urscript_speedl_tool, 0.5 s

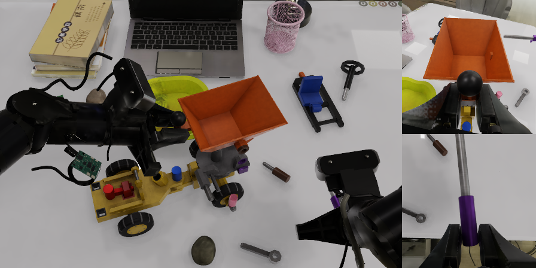R 215 574 232, 11 92 38, 98 -16 8, 17. L -39 516 363, 81 50 31, 35 0 -94, 14. Camera 726, 0 83 56, 100 0 0

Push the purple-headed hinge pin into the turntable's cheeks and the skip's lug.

speedl(in_tool([0.021, -0.069, 0.014, -0.20, 0.26, -0.23]), a=5) # right
rq_move(255) # right
speedl(in_tool([0.000, 0.000, 0.000, 0.00, 0.00, 0.00]), a=5) # left
rq_move(255) # left
